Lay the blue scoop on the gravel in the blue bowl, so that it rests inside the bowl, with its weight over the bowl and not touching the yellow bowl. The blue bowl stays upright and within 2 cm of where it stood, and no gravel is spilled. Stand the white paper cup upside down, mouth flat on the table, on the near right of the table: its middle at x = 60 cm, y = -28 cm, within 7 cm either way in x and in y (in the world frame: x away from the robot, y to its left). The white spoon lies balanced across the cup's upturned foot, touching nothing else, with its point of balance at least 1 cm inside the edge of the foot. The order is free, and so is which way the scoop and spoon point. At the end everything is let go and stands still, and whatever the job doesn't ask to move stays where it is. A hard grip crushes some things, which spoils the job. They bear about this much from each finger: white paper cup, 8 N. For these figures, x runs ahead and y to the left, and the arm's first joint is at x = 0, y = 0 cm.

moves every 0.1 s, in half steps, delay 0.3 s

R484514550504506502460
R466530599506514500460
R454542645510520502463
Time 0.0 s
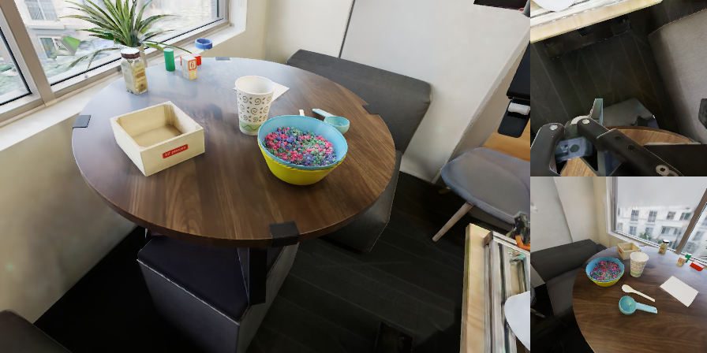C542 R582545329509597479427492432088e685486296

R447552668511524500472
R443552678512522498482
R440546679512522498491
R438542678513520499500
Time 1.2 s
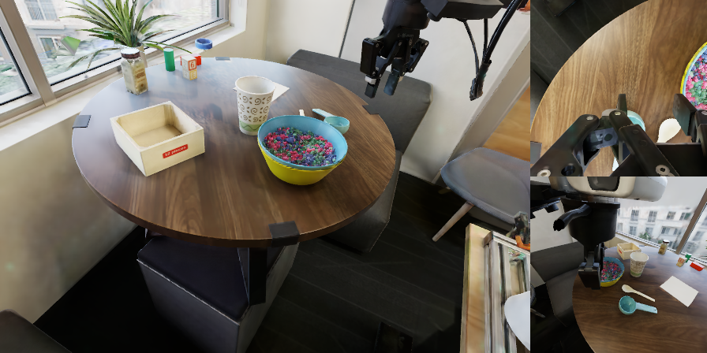C542 R562564389500600491410496456048e653479317

R456522618510516497500
R471512583508512497500
R482502555505508498500
R491496533505506498500
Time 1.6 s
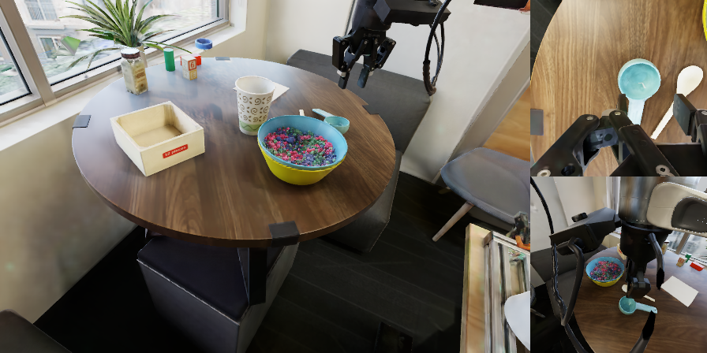C542 R555571409499600496406497465048e642482328

R496490520505504498500
R500490515
R501492513
R503494510
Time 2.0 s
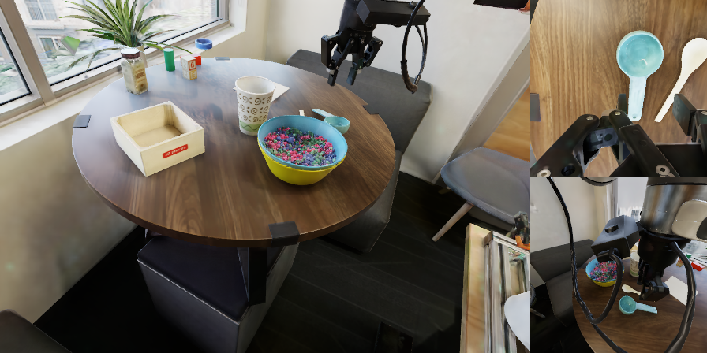C542 R552573415499600497405498468048e637484333

R501498507
hold
hold
hold
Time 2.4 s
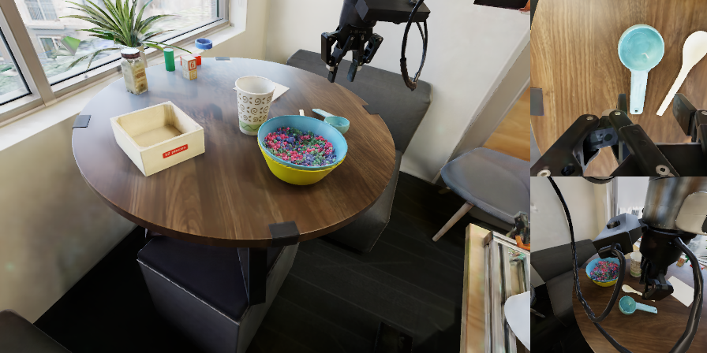C542 R552571417499600499405499469048e637484333

hold
hold
hold
R502498496
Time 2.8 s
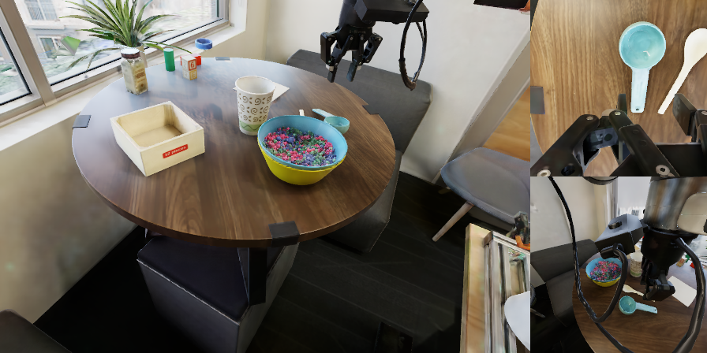C542 R552571418500600499405499469048e636485333

R502498496
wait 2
R496538505
R493576512499498502500
R489606517
R487624521499496502500
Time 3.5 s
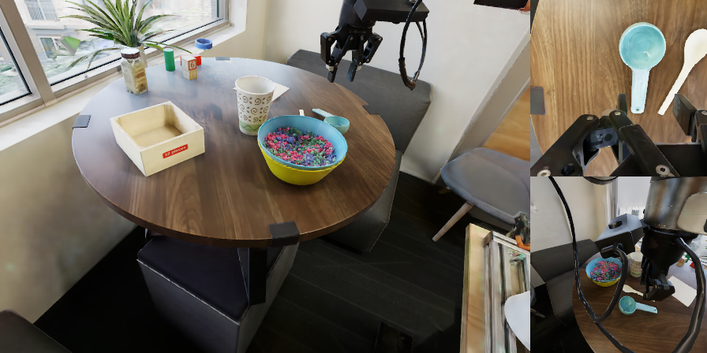C542 R552572417500600499405500469048e636485334

R490614515
R491596511500496504500
R493570506502496505500
R495550502502496505500
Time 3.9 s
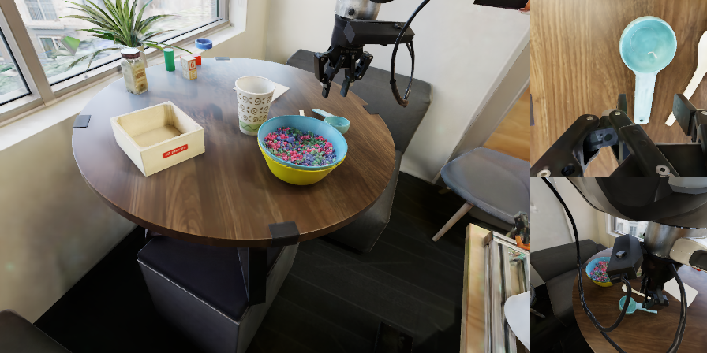C542 R551584419501600498405501469048e633487337

R496528498502496505500
R496516498501496507500
R498508499501496507500
R498506499501496507500
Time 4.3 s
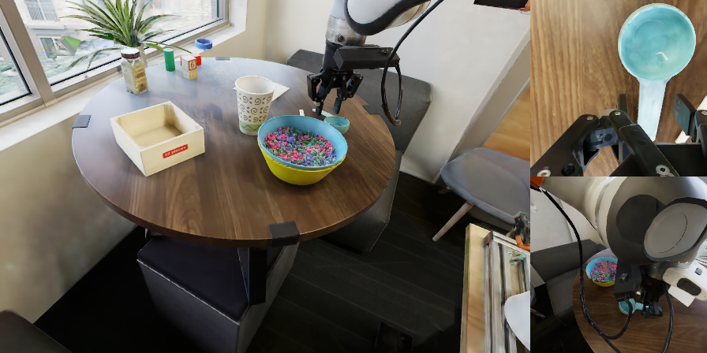C542 R551595421502600497405501469048e629489341

R499506497502496505500
R499506497502496505500
R500504496
R500500494
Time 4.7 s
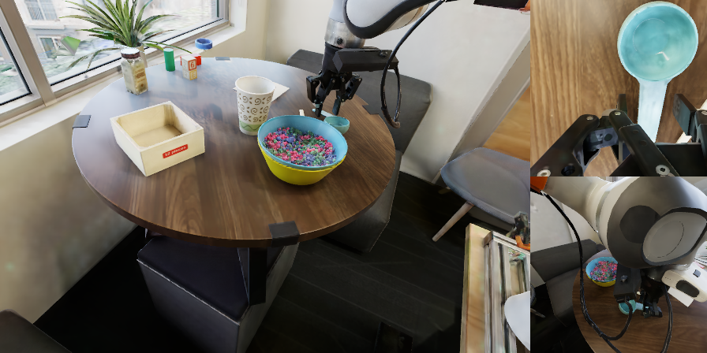C542 R550596421502600498405501469048e629490341

R502496494
R502494494
R502492494
R502494496
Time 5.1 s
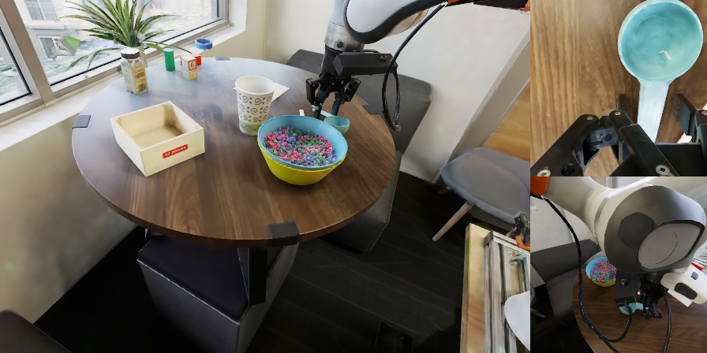C542 R550598421501600499406500467048e629489341

R501496498
hold
hold
hold
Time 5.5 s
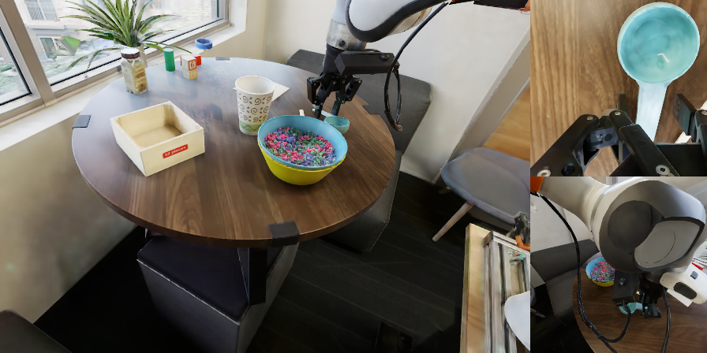C542 R550597420500600499406499467048e629489340

hold
R499502502498500499460
R499502502498500499460
R499502502498500499460
R501502503498500499464
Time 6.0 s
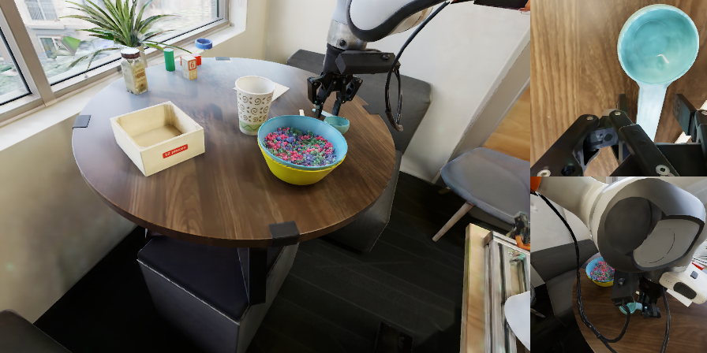C542 R550597420499600499406499467047e630489340

R501502503500500500473
R501502503500500500478
R501502503500500500478
R501502503500500500478
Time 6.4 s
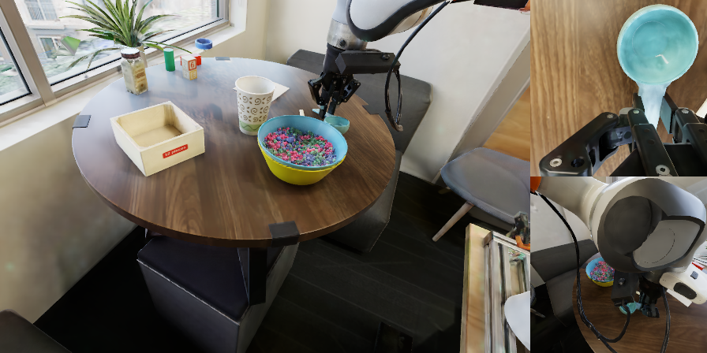C542 R550597420499600498406499467022e630489340

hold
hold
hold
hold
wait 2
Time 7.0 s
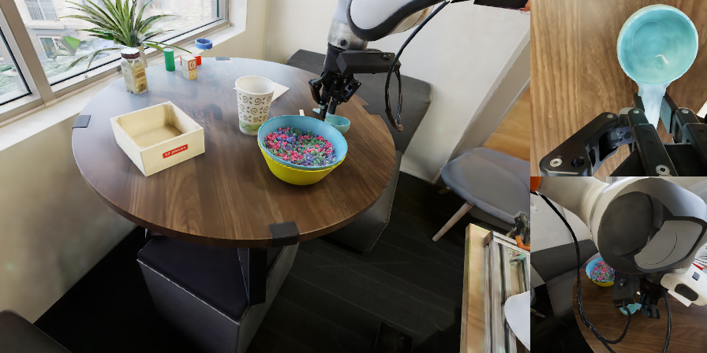C542 R551597420499600498406499467022e630489340

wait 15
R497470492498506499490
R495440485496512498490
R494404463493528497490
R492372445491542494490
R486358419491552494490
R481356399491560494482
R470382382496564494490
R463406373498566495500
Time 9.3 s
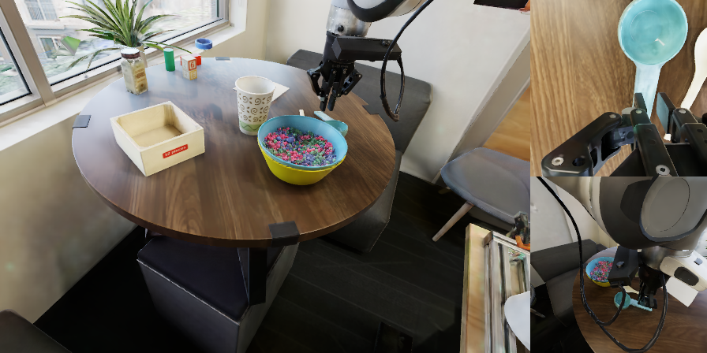C542 R549590417500600495403499475018e630488339

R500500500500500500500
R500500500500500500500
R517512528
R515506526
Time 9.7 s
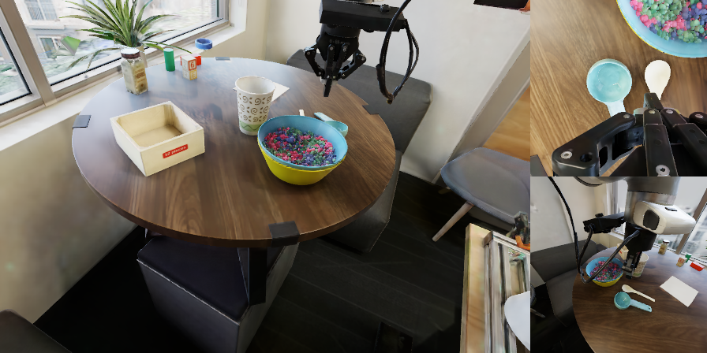C542 R541573401500600492400500505000e633485332

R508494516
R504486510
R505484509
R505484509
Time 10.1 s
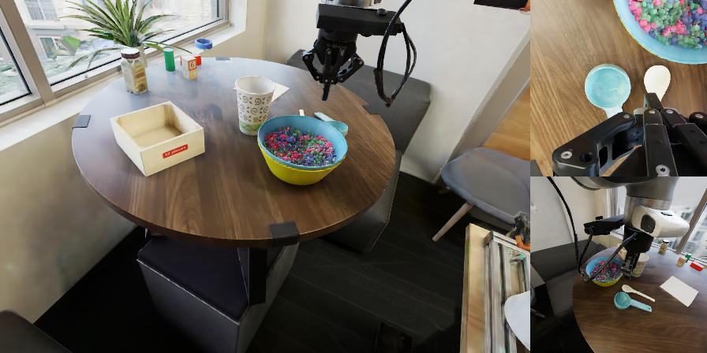C542 R541575401501600491400501503000e633485333

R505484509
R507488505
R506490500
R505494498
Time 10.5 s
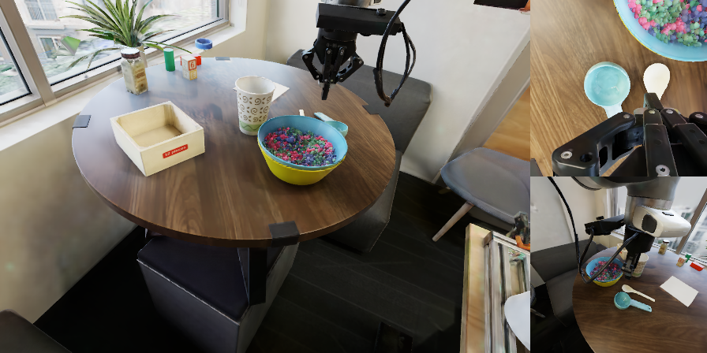C542 R541575402501600491400501503000e633486333

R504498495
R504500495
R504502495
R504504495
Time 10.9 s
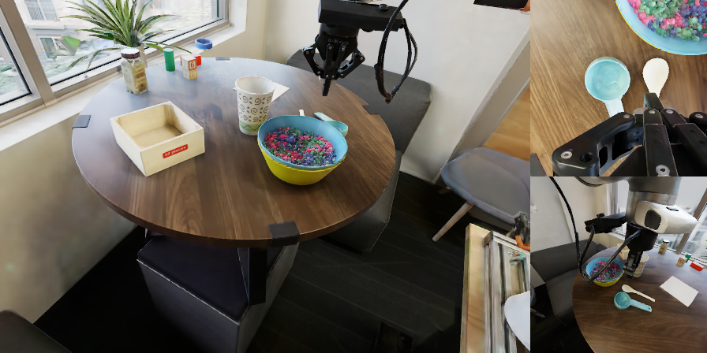C542 R541573403500600492400500503000e633485333

R504504495
R504502495
R503500497
hold
hold
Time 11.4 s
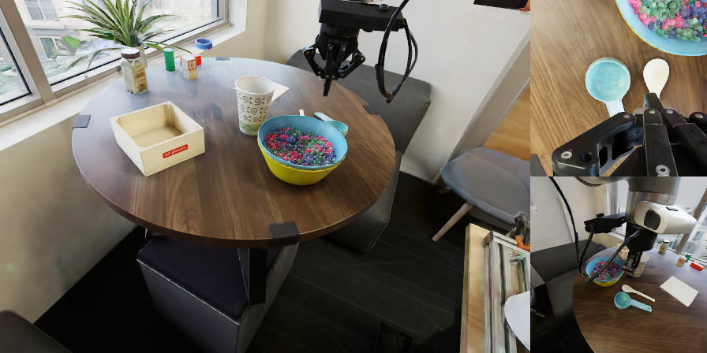C542 R542574403500600492400500503000e633485332

hold
hold
hold
hold
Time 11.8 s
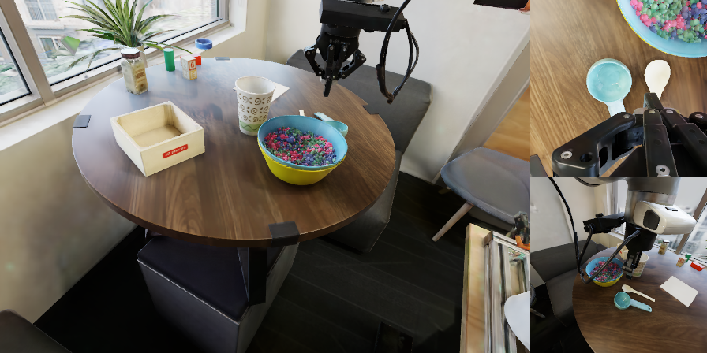C542 R542574402500600492400500503000e634485332

R500502500500500500540
R500500500500500500540
R500500500500500500540
R498500499500500500537
R498500499500500500528
R498500499500500500520
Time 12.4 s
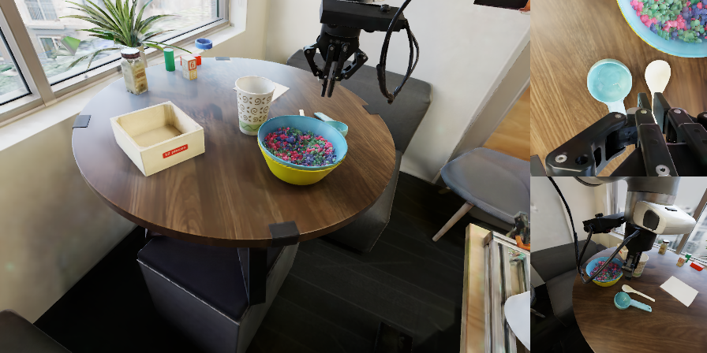C542 R542574402500600492400500503016e634485332

R498500499500500500511
hold
hold
hold
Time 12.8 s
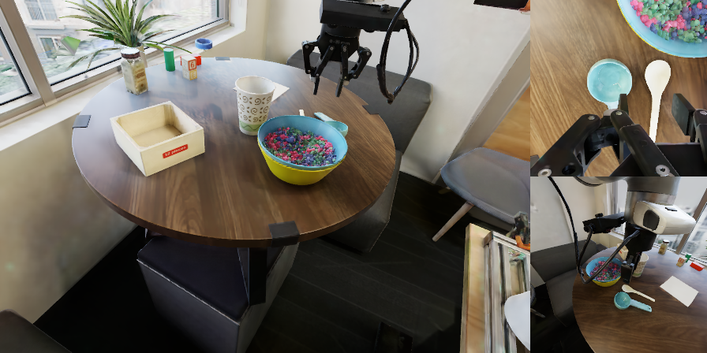C542 R542574402500600492400500503048e634485332

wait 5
R519532532504488502500
R538566565510474502500
R553590588512468503500
R559604600514468502500
R547598582513474501500
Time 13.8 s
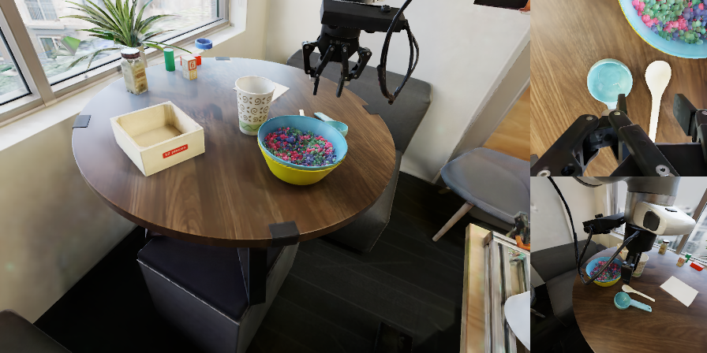C542 R543575403500600492400500500049e634485333

R530588560512482498500
R514570536510488497500
R505556524508492497500
R503536519507494499500
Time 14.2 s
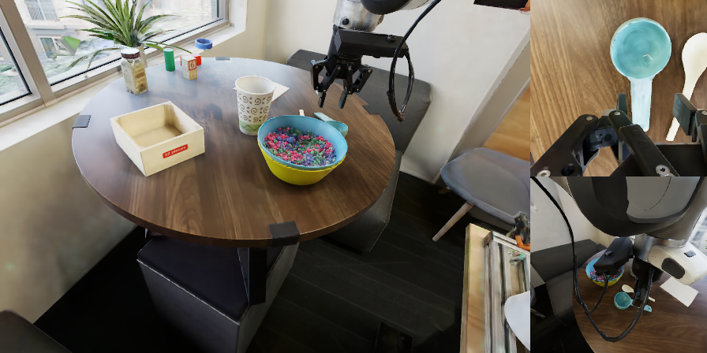C542 R550588414498600495401497487049e633486335

R501522518507496499500
R501512518507498499500
R501508518507498499500
R501508518505498498500
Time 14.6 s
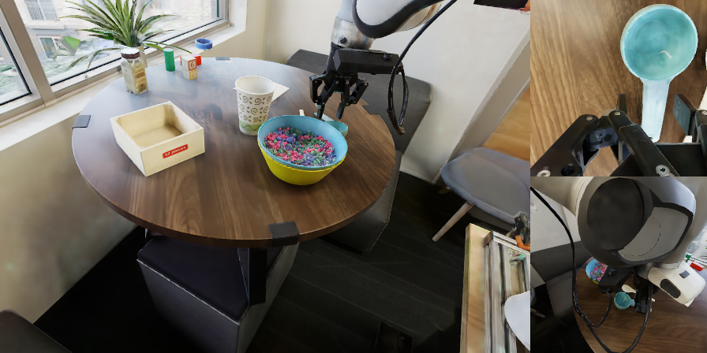C542 R551595415498600496401498484049e632487337

R502508516505498498500
R503508514505498498500
R502508512
R501506507
